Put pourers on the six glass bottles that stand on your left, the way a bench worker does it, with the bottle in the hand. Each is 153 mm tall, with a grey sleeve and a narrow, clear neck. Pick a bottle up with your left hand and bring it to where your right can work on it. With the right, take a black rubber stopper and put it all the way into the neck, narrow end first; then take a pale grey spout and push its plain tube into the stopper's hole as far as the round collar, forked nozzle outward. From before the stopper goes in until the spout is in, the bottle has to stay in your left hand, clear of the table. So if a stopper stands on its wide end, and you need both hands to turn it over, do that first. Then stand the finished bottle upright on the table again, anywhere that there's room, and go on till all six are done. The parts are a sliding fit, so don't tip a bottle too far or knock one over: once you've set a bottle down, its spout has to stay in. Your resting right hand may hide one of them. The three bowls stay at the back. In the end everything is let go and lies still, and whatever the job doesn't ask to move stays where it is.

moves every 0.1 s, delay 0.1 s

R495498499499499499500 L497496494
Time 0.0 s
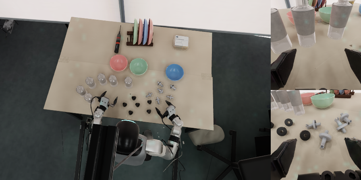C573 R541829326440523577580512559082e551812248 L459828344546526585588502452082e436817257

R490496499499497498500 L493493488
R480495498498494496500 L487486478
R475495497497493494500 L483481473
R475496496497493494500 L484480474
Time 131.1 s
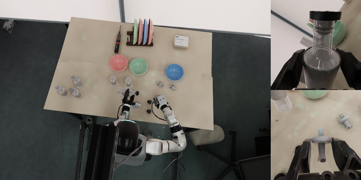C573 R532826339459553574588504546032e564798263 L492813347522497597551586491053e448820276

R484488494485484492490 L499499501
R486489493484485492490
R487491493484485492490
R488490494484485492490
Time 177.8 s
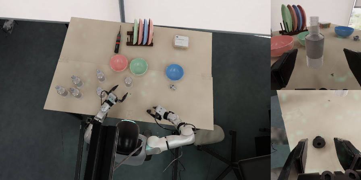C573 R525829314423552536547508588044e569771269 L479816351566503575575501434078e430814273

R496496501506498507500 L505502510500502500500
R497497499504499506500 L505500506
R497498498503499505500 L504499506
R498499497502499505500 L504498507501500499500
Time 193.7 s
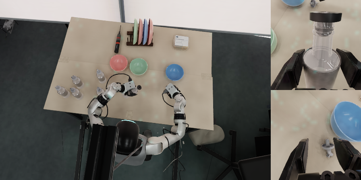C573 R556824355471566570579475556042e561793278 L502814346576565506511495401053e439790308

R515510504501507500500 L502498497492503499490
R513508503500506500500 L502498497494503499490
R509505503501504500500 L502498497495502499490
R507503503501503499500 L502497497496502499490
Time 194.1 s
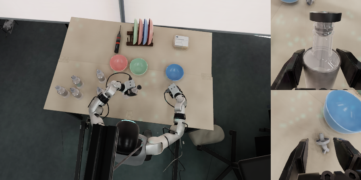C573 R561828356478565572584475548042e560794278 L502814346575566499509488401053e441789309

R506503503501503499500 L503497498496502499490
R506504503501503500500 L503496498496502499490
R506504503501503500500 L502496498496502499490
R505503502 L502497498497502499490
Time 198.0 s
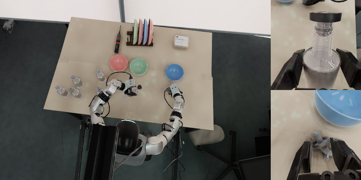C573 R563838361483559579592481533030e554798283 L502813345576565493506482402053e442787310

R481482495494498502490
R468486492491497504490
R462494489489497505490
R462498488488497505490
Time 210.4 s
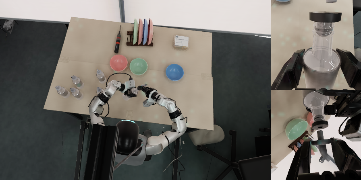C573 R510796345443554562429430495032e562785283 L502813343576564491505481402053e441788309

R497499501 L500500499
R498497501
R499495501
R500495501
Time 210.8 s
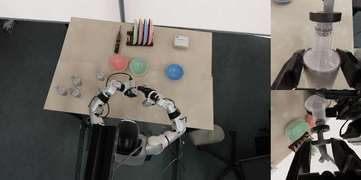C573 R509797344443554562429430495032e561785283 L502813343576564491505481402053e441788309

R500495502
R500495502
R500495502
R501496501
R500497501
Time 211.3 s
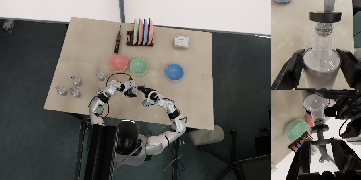C573 R509796345443553562429430495032e561786283 L502813343576564491505481402053e441788309

R500498501
hold
hold
hold
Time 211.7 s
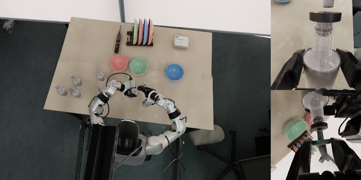C573 R509796345443553563429430495032e561785283 L502813343576564491505481402053e441788309

hold
R500500501501501500490
R499500502
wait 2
R499502500
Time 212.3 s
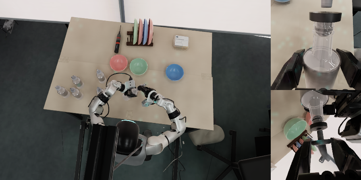C573 R509796345443552564429430494032e561786283 L502813343576564491505481402053e441788309

R498504499
R496506498
R495508498
R496506499
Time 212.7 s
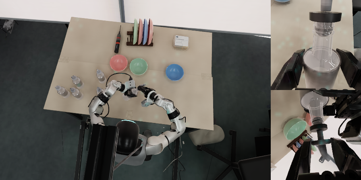C573 R508796345443552564429430494032e561786283 L502813343576564491505481402053e441788309

R496507499
R495508498
R496507498
R495507497 L502499499
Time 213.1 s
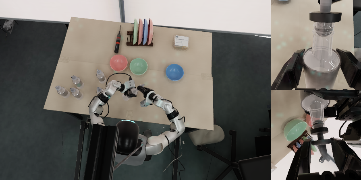C573 R507798345444552565429430495032e560788283 L502814343576565492506481402053e441788309

R494509496 L502498499
R495507498
R495506498
R495507498
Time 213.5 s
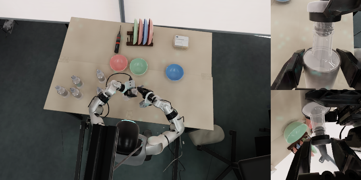C573 R505800345444552564429430495032e560789283 L502814343576564491505481402053e441788309

R496506498
R497504498
R498503498
R498503498
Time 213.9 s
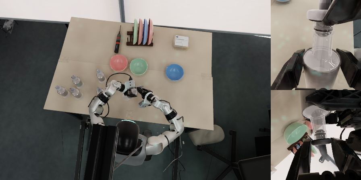C573 R504801344444552565429430495032e559790283 L502814343576564491505481402053e441788309

R498503498
R498503498
R498503498
R498502498
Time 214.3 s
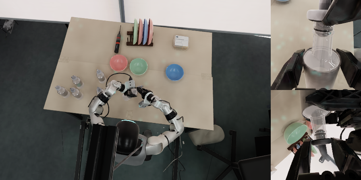C573 R504801345444552565429430495032e559790283 L502814343576565491505481402053e441788309

R498502498
R499502499
R499502499
hold
R500501500500500501514
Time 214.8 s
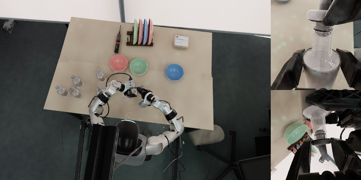C573 R504801345444552565429430495032e559790283 L502814343576565491505480402053e441788309

R500501500500500501514
R500500500500501500509
R503495503 L498503500
R503495503 L498503501
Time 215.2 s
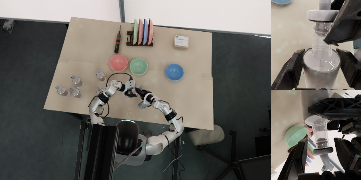C573 R503803343443553563429430495044e559790283 L503813343577564491504482402053e441788309

R502496502 L498503501
R505494500 L498503501
R508492497 L498503501
R513485491 L498502500
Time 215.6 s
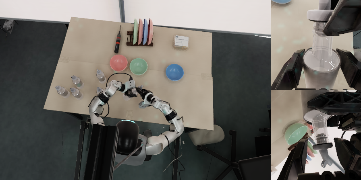C573 R505801344445552565429430495044e560790282 L503813343576564491504481402053e441788309

R516480486 L499502500
R517476484
R515474484
R510479488
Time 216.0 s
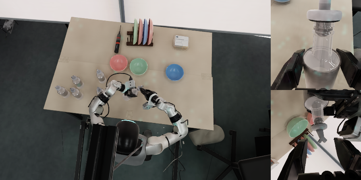C573 R512794340446552566428431495044e564785278 L502813343576564491505481402053e441788309

R505483492
R501491496 L499497496501499498490
R501497498 L497495493502497496490
L493489487504494490490
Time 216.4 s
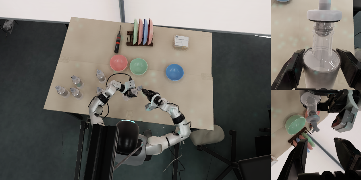C573 R513788338444551565429430494044e566781276 L502814342577564493506481402053e440790308

L492484483507492486490
L492482486509491483490
L494481492511490482490
L496486503512489481490
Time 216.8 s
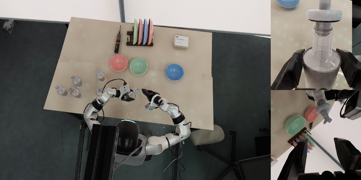C573 R513788338444551565429430494044e566781276 L498812337585552505515485402053e432797300

L499491509513489481490
L502495515513488481490
L502499518513488482490
L501501520512488482490
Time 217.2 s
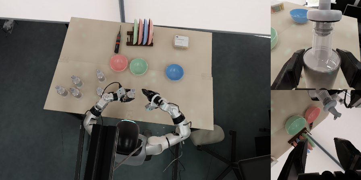C573 R513788338444552565429430494044e566781276 L497811340592531523526492404053e431806291

L499503521512488483490
L499501514508492489490
L499503510506494492490
L500505508505495493490
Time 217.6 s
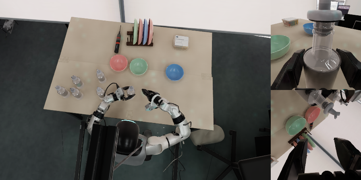C573 R513788338444552565429430495044e566781276 L497812347592512537538497408053e435812286

L501506506504496493490
L501507502503498496490
L501507499
L502508498
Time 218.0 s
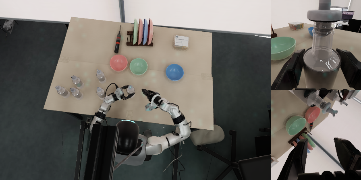C573 R513788338444552565429430495044e566781276 L496814349590505543543498410053e438814284

L503507497501501498490
L504507497
L504507496
L504505496
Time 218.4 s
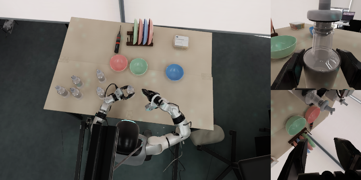C573 R513788338444552565429430495044e566781276 L496817350590503544544499410053e439815284

L505502495
L505501495
L505500495
L505500495
L504501495
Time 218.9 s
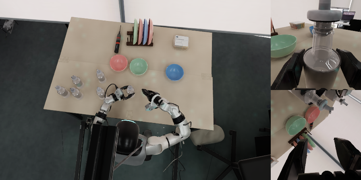C573 R513788338444552565429430495044e566781276 L496818350590503544544499410053e439815284

L504500496
L503500497
L502500498
hold
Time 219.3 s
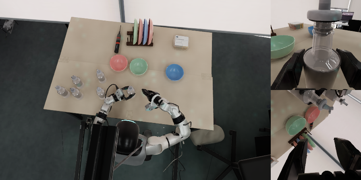C573 R513788338444552565429430495044e566781276 L497818349590503543543499410053e439815284

hold
hold
L500500500500500500523
L500500500500500500523
L499501500500500501516
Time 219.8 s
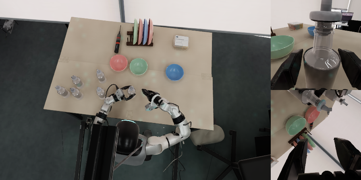C573 R513788338444552565429430495044e566781276 L497817349590502543543499410066e439815284

hold
hold
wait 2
L495501498
L491501496
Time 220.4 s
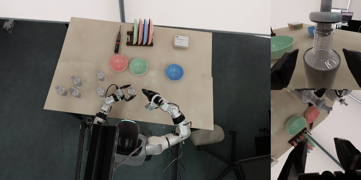C573 R513788338444552565429430495044e566781276 L497818349591503542542499409075e439815283

L482499492
L478496491
L482494493
L485493494
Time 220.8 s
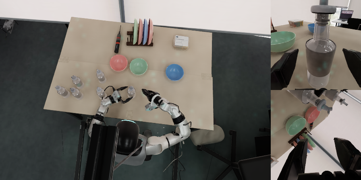C573 R513788338444552565429430495044e566781276 L491819346591504542542499409075e435815280

L485495494
L485496495
L488496497
L490496497
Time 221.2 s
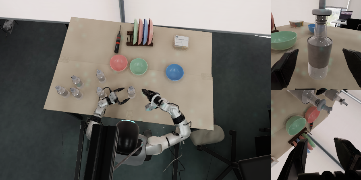C573 R513788338444552565429430495044e566781276 L486818343591504542542499409075e432814277

L493497498
L493497498
L492498498
L490498497
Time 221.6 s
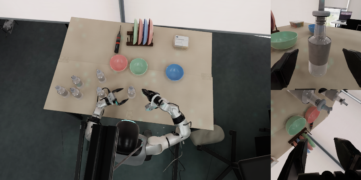C573 R513788338444552565429430495044e566781276 L484817342591503542542499409075e431814276

L492498499
L495497500
L497498501
L497499501
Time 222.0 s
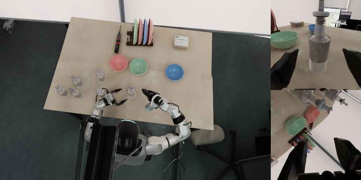C573 R513788338444552565429430495044e566781276 L482817342591503542542499409075e430814275

L498499501
L498499501
L498500501
hold
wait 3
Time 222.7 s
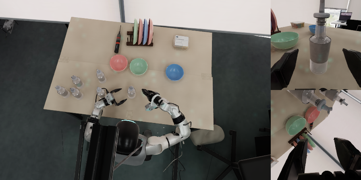C573 R513788338444552565429430495044e566781276 L482817342591502542542499409075e430813274

L500500496
L501500493
L503497485
L504496482
L504495485
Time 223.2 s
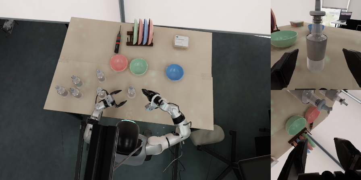C573 R513788338444552565429430495044e566781276 L482817338590503543543498410075e429813272

L504495488
L503496489
L503498489
L503497491
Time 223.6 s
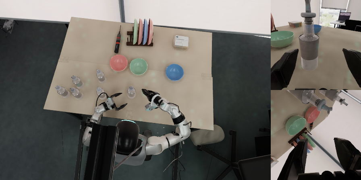C573 R513788338444552565429430495044e566781276 L482816334590503543543498410075e428813267

L503498492
L502498491
L502499491
L502499493
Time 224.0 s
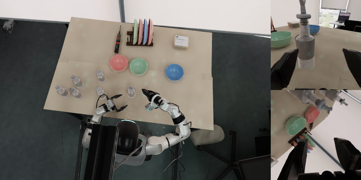C573 R513788338444552565429430495044e566781276 L483816331590502543543498410075e427813265

L502500496
L502500498
L501500499
hold
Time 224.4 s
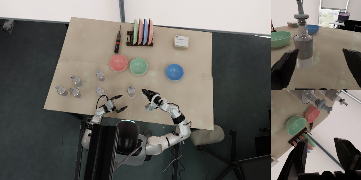C573 R513788338444552565429430495044e566781276 L483815330590502543543499410075e427813264

L501500499
hold
hold
hold
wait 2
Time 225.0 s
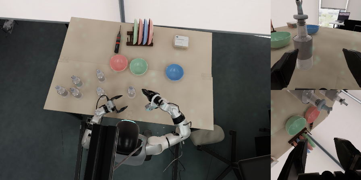C573 R513788338444552565429430495044e566781276 L483815330591503542542499409075e427813264

hold
hold
hold
hold
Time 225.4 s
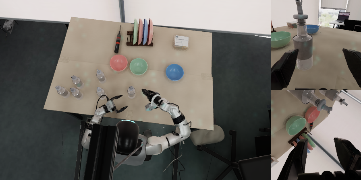C573 R513788338444552565429430495044e566781276 L483815330591503542542499409075e427813264

hold
hold
hold
hold
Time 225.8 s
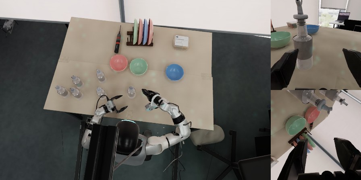C573 R513788338444552565429430495044e566781276 L483815330591503542542499409075e427813264

hold
hold
hold
hold
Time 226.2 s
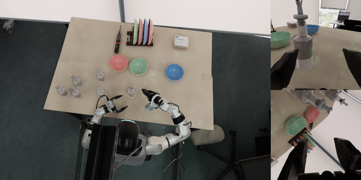C573 R513788338444552565429430495044e566781276 L483815330591503542542499409075e427813264

done
